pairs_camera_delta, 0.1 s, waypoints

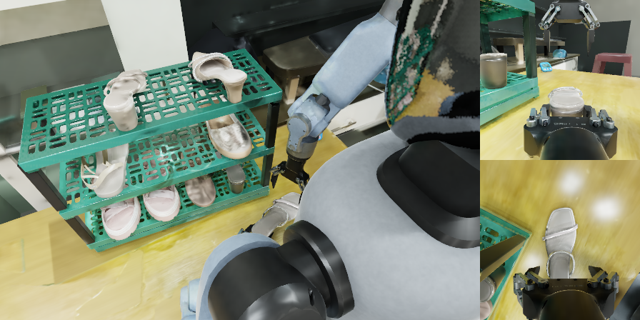R 145 110 898, -8 73 67, 78 47 -42, 93. L 78 220 916, 61 -43 66, 78 48 -41, 56. Camera 887, 0 -66 -75

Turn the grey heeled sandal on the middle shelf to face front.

R: position x=-11 y=+9 z=-3 rotation rx=+1.5 ry=+0.3 rz=-0.3 grip=-1 | L: position x=+2 y=+1 z=+0 rotation rx=-0.2 ry=+0.2 rz=-0.1 grip=+26
